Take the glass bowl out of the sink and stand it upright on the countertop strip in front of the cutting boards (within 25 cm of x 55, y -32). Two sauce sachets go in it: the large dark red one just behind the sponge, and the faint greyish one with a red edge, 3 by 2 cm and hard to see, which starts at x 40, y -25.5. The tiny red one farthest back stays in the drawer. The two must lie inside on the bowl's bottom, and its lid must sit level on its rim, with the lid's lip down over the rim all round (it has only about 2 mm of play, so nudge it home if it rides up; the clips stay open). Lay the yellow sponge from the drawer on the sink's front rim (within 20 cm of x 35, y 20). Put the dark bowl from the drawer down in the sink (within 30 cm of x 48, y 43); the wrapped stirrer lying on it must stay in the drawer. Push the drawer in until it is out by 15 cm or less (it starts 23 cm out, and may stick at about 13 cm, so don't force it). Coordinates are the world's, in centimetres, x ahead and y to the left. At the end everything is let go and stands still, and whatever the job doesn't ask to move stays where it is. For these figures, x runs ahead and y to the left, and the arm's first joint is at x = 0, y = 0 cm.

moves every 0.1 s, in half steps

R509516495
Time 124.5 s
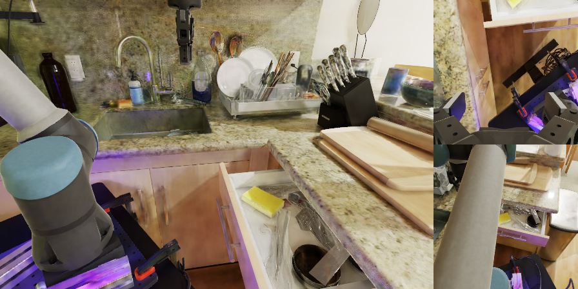C528 R481518389497600500506500400085

R520532488
R544576471500496500500
R566616458
R588652445500494498500
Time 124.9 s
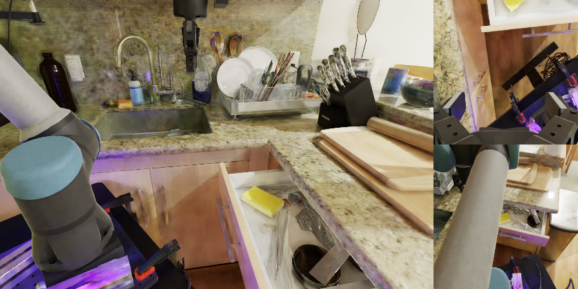C528 R485525386497600500507500400085

R601676434500492498500
R608692429500492498500
R610698426500492498500
R610704426500492500500
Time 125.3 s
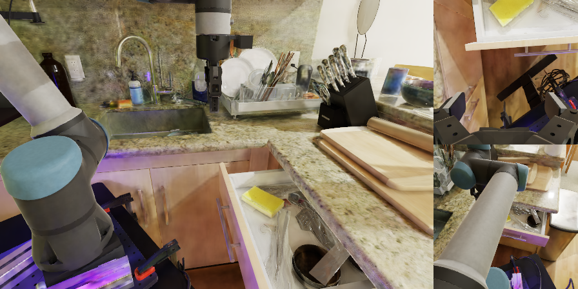C528 R499546379499600500510500400085

R610704426500492500500
R602702428500492500500
R594698431500492500500
R576680441500492500500
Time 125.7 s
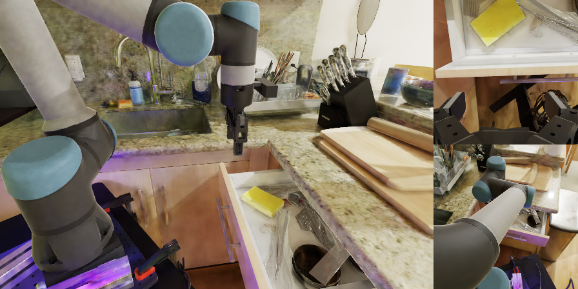C528 R512570371500600500513500401085

R561662449500494500500
R543648461
R530640468
R513636477
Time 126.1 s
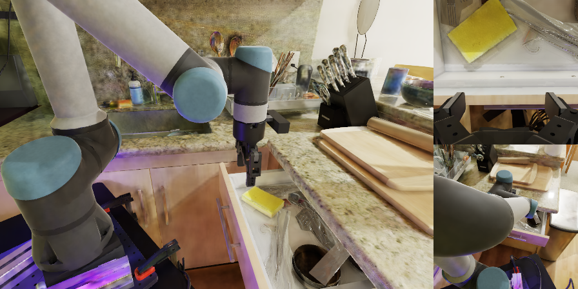C528 R519588366500600500515500401085

R500634484
R489620489
R483606492
R473576492
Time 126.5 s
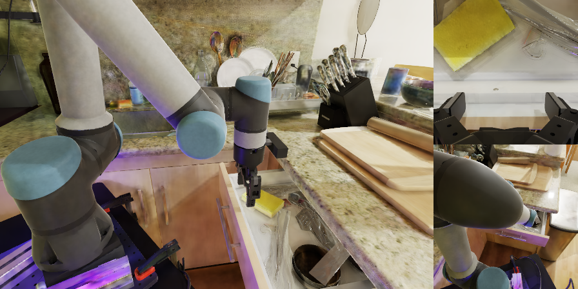C528 R519602364500600500516500401085

R467552494
R451530492
R439518490
R429510489
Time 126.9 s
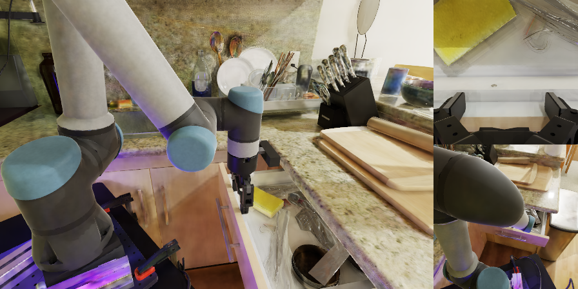C528 R515606363500600500516500401085

R423506488
R429506489
R439506490
R455504492
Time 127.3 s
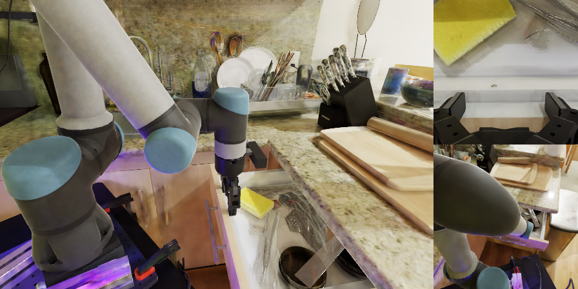C528 R508606362500600500516500401085

R471504494
R480504495
R486504496
R490504499
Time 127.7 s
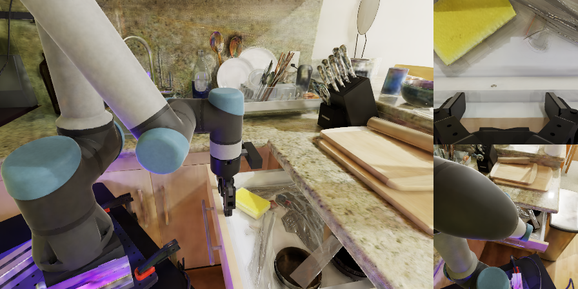C528 R505606362500600500516500401085

R492504499
R494504499
R494502499
hold
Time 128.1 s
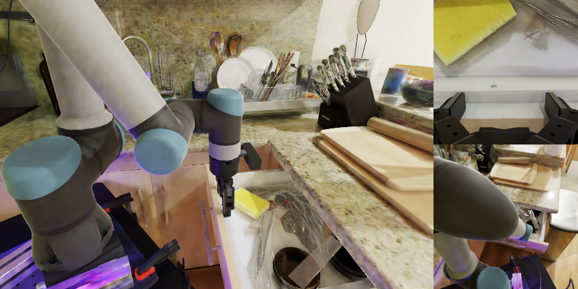C528 R504607362500600500516500401085

hold
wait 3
R522496503500510500500
R541492507500520500500
R573492530500552500500
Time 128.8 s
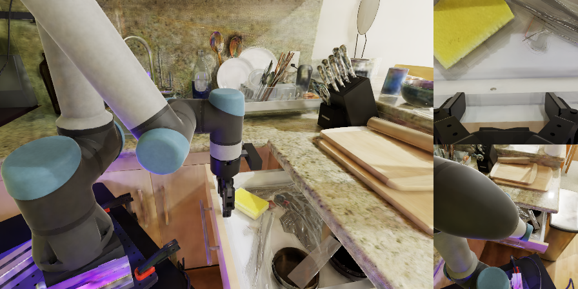C528 R505607362499600500512500401085

R600492553498582500500
R605498578498610500500
R605506596498630498500
R587516594498618498500
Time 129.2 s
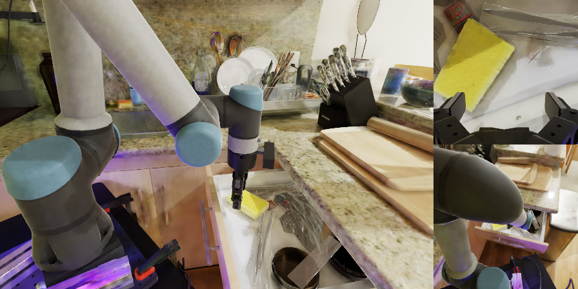C528 R517606369499600500472500404085

R570524586500602498500
R548534563500574498500
R531540542500552498500
R519532527500532498500
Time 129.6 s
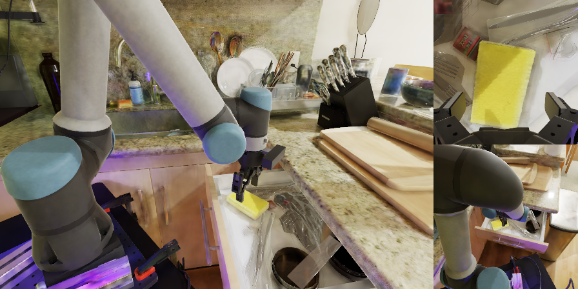C528 R523609376499600500442499419085

R512524516500518500500
R509512509500508500500
R507506507
R505502505
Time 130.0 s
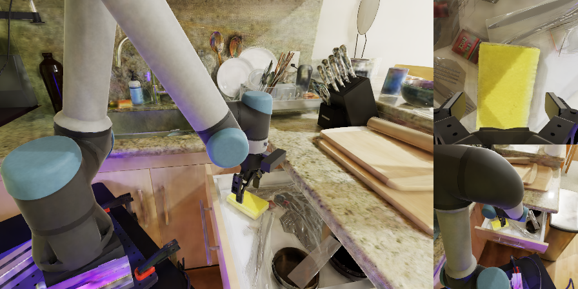C528 R524612378499600500436499424085

R505500505
R503500504
R503500504
hold
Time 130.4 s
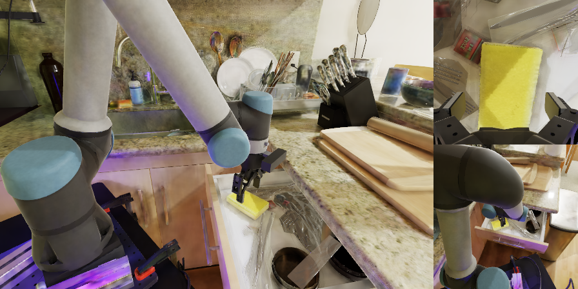C528 R524612378499600500436499423085

hold
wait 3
R496502498500510500500
R495504495500522498500
R495518495500520498500
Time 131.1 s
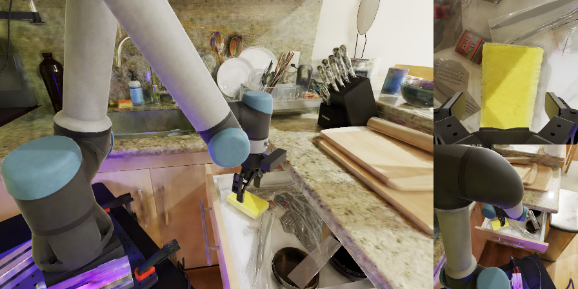C528 R524612379500600500433500425085

R495530495500518500500
R495540495500510500500
R497544496500506500500
R497536496
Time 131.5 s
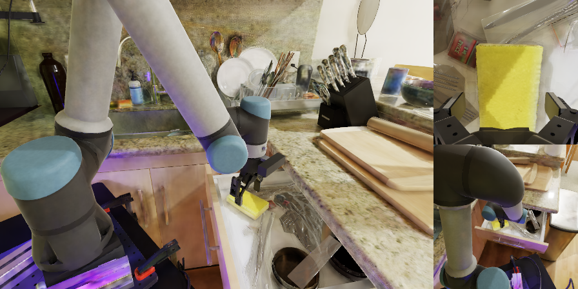C528 R524616379500600500430500429085

R497526496
R497516496
R497508496
R497504496
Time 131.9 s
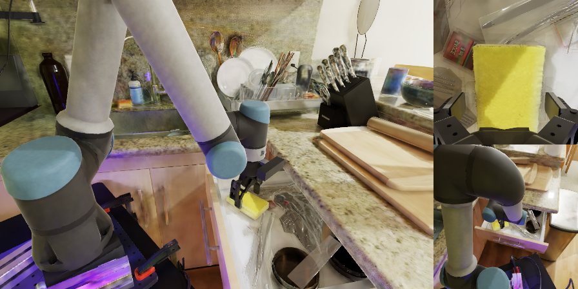C528 R524618378501600500429500429085

R497502496
hold
hold
hold
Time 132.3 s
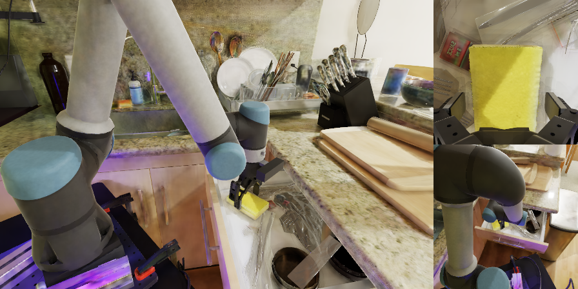C528 R524619378500600500429500430085

hold
hold
hold
R502498502500500500460
R502498502500500500460
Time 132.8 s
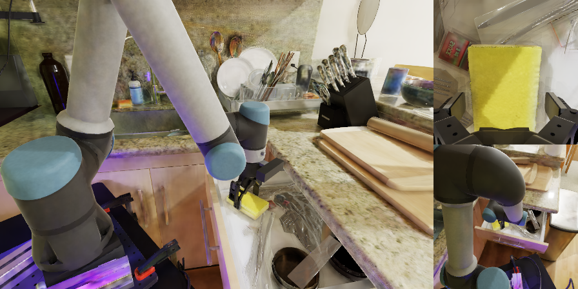C528 R523619378500600500429500430085

R502498502500500500460
hold
R502498502500500500460
R502498502500500500460
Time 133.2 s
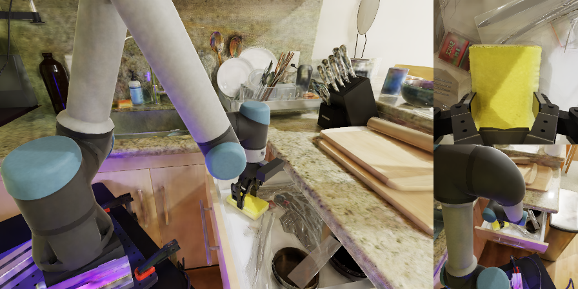C528 R523619378500600500429500430055

R502500502500500500460
R502500500500500500460
R500500500500500500460
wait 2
R498482500500496500490
R500462500500492500490
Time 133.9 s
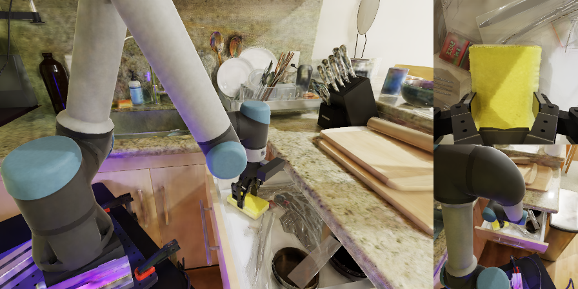C528 R524618378500600500429500430055

R493414505502484500490
R489372509502476500490
R459348533502466500490
R430338556500456500490
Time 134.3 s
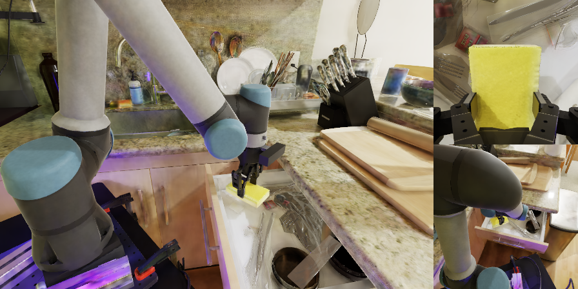C528 R523608379500600500434500425055

R394356587500444500490
R367376612500434500490
R344406629500430500490
R331428637500430500490
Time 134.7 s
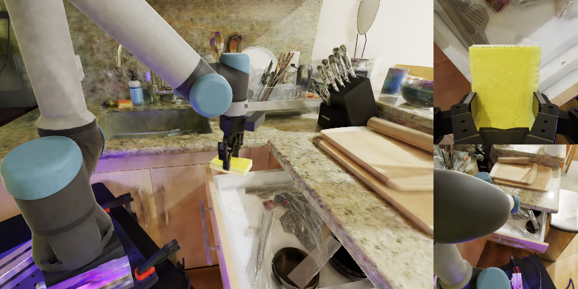C528 R511591390500600500453500412055

R320446642500430500490
R316456646500432500490
R314462645500430500490
R314466647500428500490
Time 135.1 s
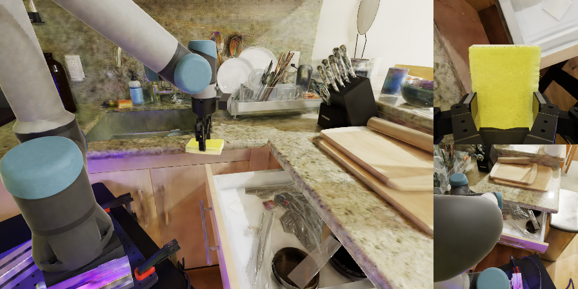C528 R487584410500600500484500401055

R327472637500432500490
R340478627500438500490
R374490601500454500490
R403502578500468500490
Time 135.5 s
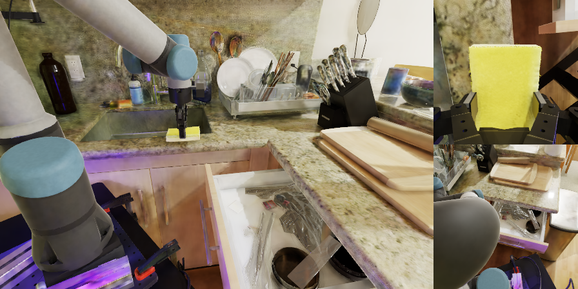C528 R469581424500600500508500400055

R437518550500480500490
R462532529500488500490
R480538516500494500490
R491540507
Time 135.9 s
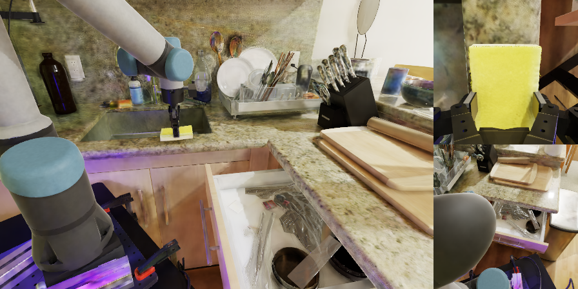C528 R462583430500600500516500401055

R496532503
R498522500
R498514500
R498510498
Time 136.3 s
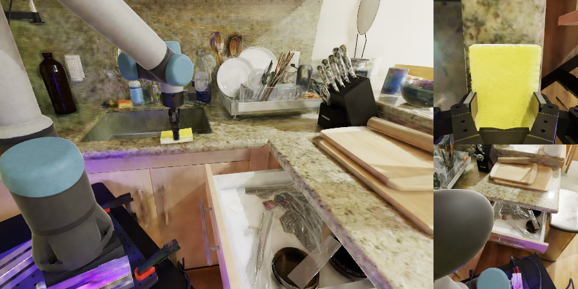C528 R462586430500600500516500401055

R498508498
R498506498
R498506498
R498504498
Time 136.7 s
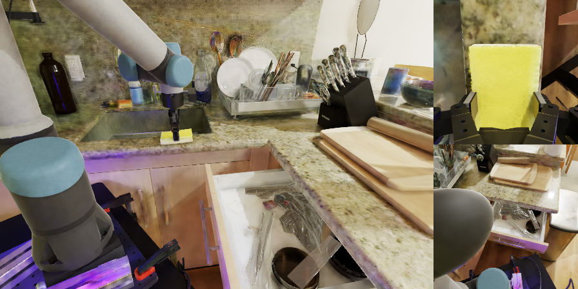C528 R462586430500600500516500401055

hold
hold
hold
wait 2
R500498502500500500526
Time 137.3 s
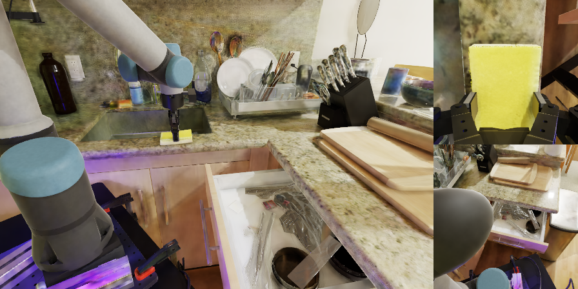C528 R462587430500600500516500401055

R500498502500500500526
R500482502500502500526
R500466502500506500526
R494456529500512500522
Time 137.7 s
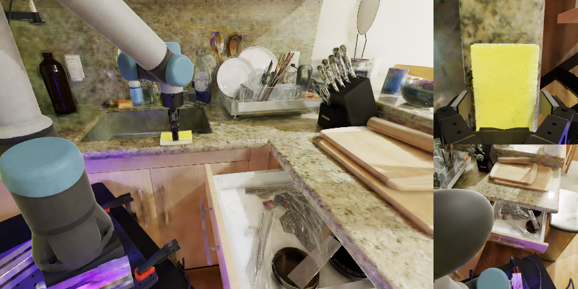C528 R461586430500600500516500401074

R489450555500516500507
R478466608500546500500
R468482651500572500500
R460504686500590500500
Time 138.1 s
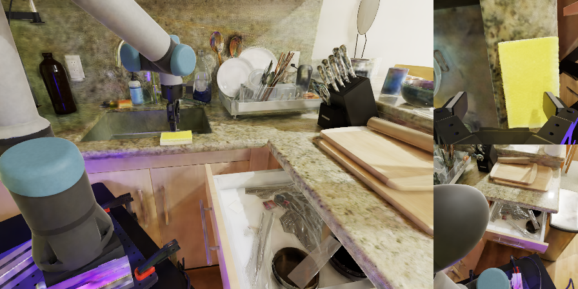C528 R459581440500600500499500400081

R455522708500598500500
R449534719500596500500
R449542725500594500500
R446548727500592500500
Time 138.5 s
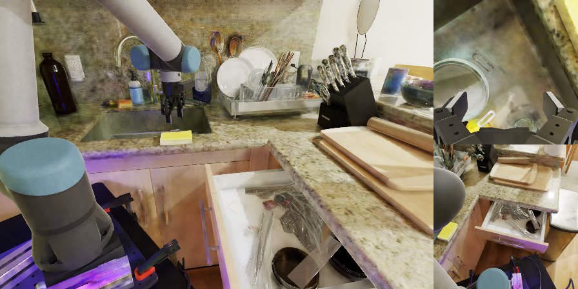C528 R454584466500600500460500408081

R446550729500592500500
R447556725500598500500
R447562719500604500500
R452570698500590500500
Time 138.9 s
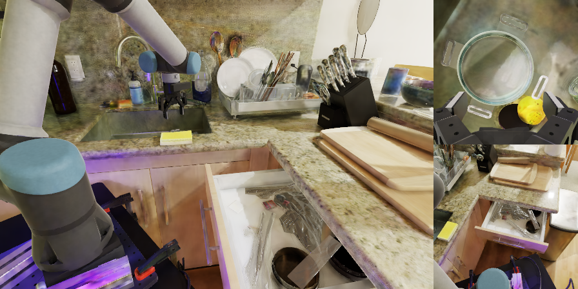C528 R448591493500600500427500431081

R457578674500574500500
R469590627500552500500
R479600588500538500500
R487594551500526500500
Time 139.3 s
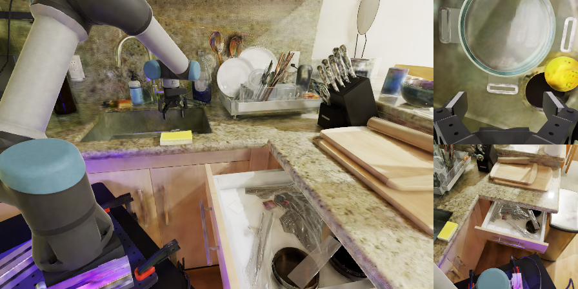C528 R444601509500600500412500452081

R492582527500518500500
R496558514500512500500
R497536508500506500500
R499520506
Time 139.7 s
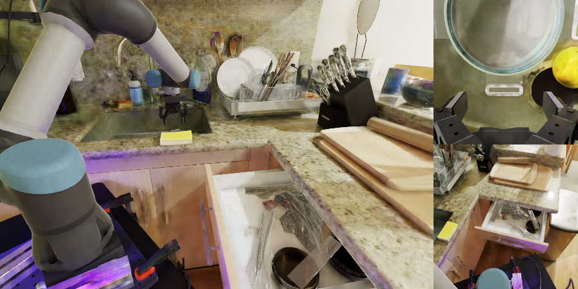C528 R444608512500600500410500457081

R499510504
R499506504
R499502504
hold
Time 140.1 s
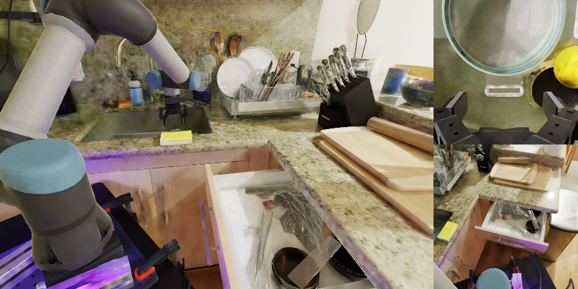C528 R444609512500600500409500458081

hold
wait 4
R500510498500500500489
R502520498502500500489
R502532498502500500489
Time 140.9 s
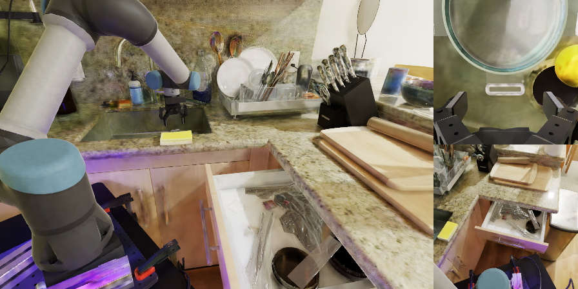C528 R444610512500600500409500458076

R502542498
R502546496
R502546496
R502536496
